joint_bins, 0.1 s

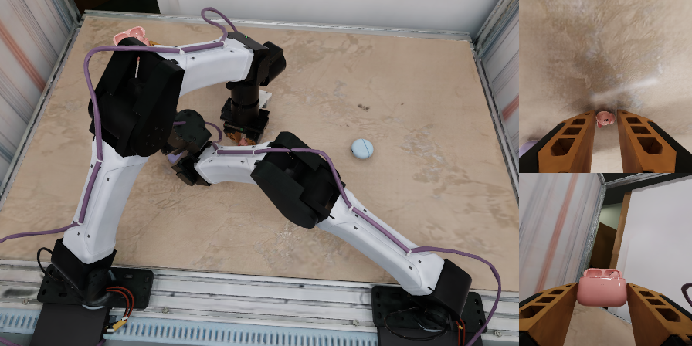R joints 62 163 123 76 27 -32, 385 261 224, 74 43 51, 39 -90 19, 60. L joints -34 133 104 -65 2 -19, 348 60 15, -7 2 -100, -29 -96 0, 22. Camera -125 8 716, 48 1 -87, 6 -100 2

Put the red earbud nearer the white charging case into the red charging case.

128 128 128 128 128 128 155 128 128 128 128 128 128 49
